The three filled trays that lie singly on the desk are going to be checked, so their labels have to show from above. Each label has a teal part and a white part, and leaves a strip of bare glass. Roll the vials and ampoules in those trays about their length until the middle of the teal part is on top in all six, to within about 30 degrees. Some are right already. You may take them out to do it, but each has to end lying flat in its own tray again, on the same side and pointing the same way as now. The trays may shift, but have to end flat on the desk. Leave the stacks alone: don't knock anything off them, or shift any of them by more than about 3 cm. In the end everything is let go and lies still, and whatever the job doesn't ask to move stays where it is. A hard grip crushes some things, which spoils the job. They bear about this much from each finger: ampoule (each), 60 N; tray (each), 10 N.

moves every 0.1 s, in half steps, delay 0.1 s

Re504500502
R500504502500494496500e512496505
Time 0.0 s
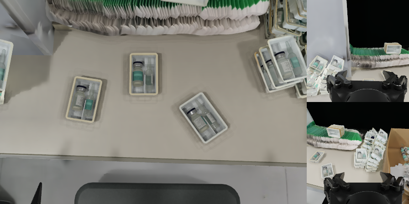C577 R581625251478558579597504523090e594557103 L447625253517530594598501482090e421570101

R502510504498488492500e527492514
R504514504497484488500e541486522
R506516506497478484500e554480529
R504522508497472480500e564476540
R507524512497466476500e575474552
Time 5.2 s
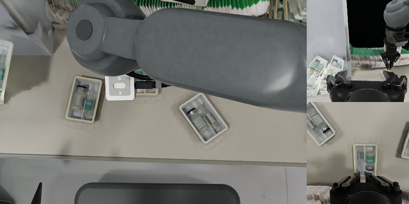C577 R496670313513596526401513502014e562558260 L447625253517530594598501482090e421570101

R502520502
R502520506
R504522504
R502518502
R502516502e502520494
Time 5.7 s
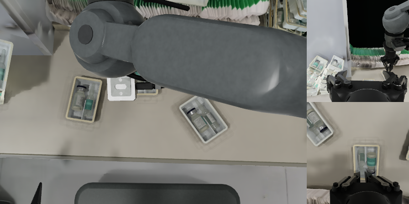C577 R496675314514596526401514502014e560560260 L447625253517530594598501482090e421570101

R502514502e504522494
R502512500
R504512502
R504512504
R502508502
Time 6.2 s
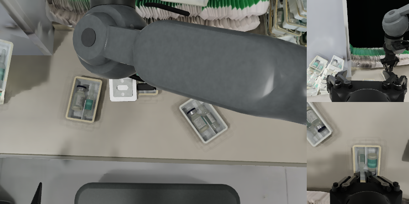C577 R497677314514596526401514502014e560563259 L447625253517530594598501482090e421570101

R500504500
hold
hold
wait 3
R500500500500498500492
R500500500500498500492
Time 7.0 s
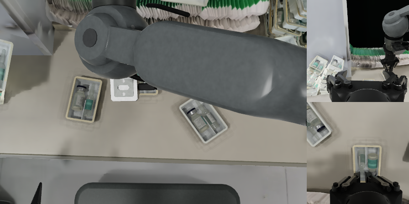C577 R497678314514596525401514501012e560563259 L447625253517530594598501482090e421570101

R500484500500500500495
R500470500
R500456504
R500450506
R506458506503500510490
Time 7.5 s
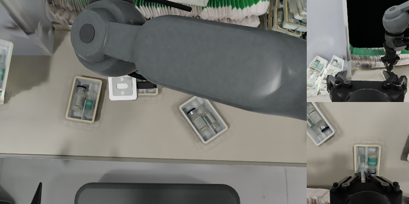C577 R497673313514596525401514500010e563561259 L447625253517530594598501482090e421570101

R512470505501500518490
R528484506500502526490
R533490508502502534490
R540496506502504534490e610508460
R544502501498504534490
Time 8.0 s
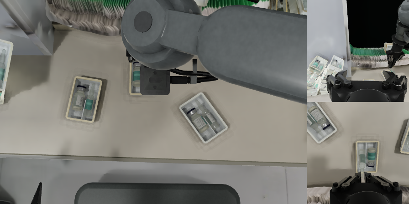C577 R499667314490596527401489500010e582559254 L447625253517530594598501482090e421570101

R540502500498502534490
R544500503500504534490
R540500502500504534490
R542502502500502532490
R542504502500502532490
